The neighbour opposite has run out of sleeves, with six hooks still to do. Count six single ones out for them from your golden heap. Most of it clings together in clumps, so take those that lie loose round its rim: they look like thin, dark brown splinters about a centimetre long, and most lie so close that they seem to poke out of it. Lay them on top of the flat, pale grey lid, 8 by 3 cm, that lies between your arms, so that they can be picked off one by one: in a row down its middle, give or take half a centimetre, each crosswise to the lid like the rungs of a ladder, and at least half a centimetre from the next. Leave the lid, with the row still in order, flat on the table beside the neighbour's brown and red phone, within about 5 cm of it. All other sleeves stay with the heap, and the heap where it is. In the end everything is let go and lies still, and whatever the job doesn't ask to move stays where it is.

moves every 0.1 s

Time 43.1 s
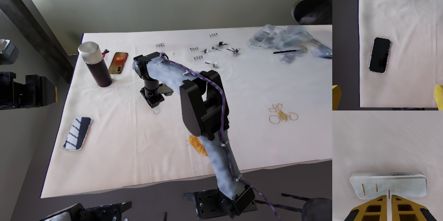C560 R490640340501600499557499418001 L423569297494590544599499515093

R499508502
R499508502
R499508501
R500507501
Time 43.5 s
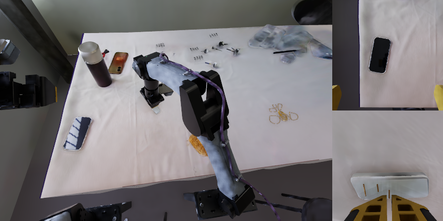C560 R490641341500600499557499418001 L423569297494590544599499515093

R500507501
R500506500
R500504500
R500502500
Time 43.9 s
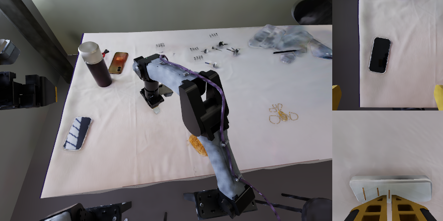C560 R489642341500600500557500418001 L423569297494590544599499515093

hold
hold
hold
hold
R500500500500500500514
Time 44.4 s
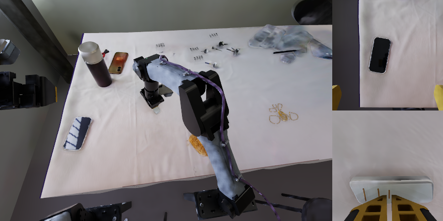C560 R489643341500600500557500418002 L423569297494590544599499515093

R500499501500500500508
R499493502501500501500
R499487502502500501500
R498478504503500503500
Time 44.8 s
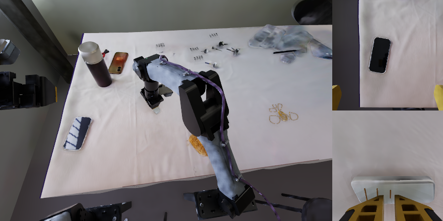C560 R489643341500600500557500418007 L423569297494590544599499515093

R497470505505500504500
R503466501505500504500
R510462496505501503500
R527460485505505503500
R541460478505510504500
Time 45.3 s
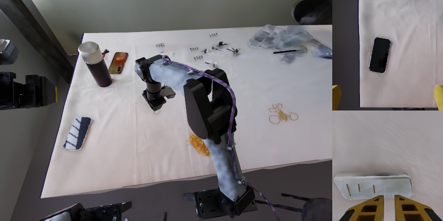C560 R494640335501600498556498417007 L423569297494590544599499515093

R552465472505515503500
R557470476507519504500
R558476477507522504500
R557481475507523503500
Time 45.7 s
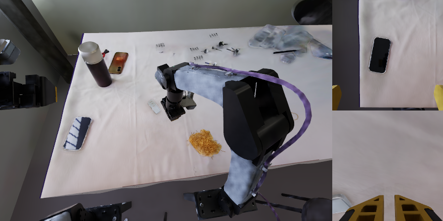C560 R515636321502600496540495409007 L423569297494590544599499515093

R556484475507524503500
R556486474506524502500
R557488473506524502500
R558490472506524502500
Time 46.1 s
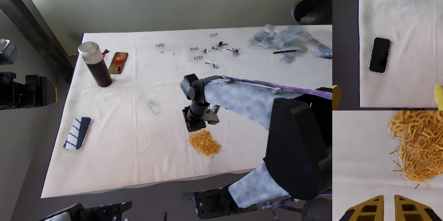C560 R534635309502600495517495402007 L423569297494590544599499515093

R558493470506523502500
R558496469505522501500
R554498471505519501500
R552500472505516501500
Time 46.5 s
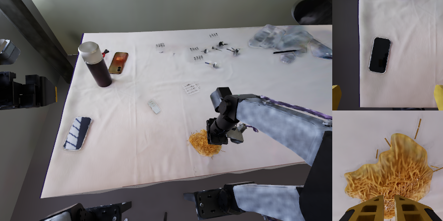C560 R554637297500600495490495401007 L423569297494590544599499515093

R545502477506511500500
R540504480506507500500
R531506487506502500500
R526506491505498499500
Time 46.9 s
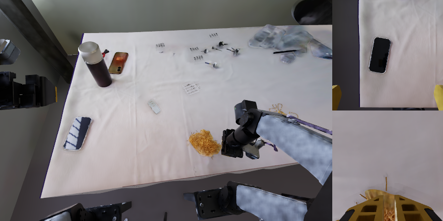C560 R567641288499600495476495403007 L423569297494590544599499515093

R516504499506496499500
R510501504506495499500
R506498506506496499500
R505496506505497499500
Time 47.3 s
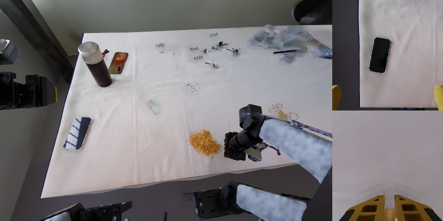C560 R569643287499600496478496402007 L423569297494590544599499515093

R504496505504498499500
R504495504504498499500
R503495504504498499500
R503495503503498499500
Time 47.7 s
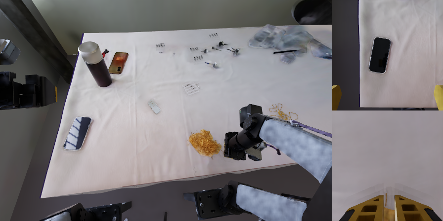C560 R570643288499600497479497402007 L423569297494590544599499515093

R503495503503499499500
R502496502
R501497502
hold
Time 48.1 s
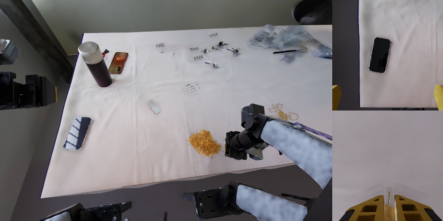C560 R570642288500600500480500402007 L423569297494590544599499515093

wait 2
R500502500
R500505500
R500507500
R499508500
R499509499
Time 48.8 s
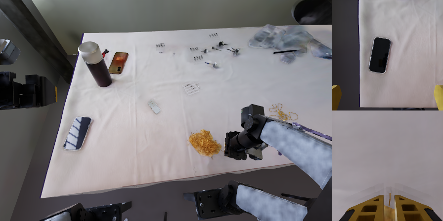C560 R570642289500600501480501402007 L423569297494590544599499515093

R499510499
R500509499
R500507499
R499506499
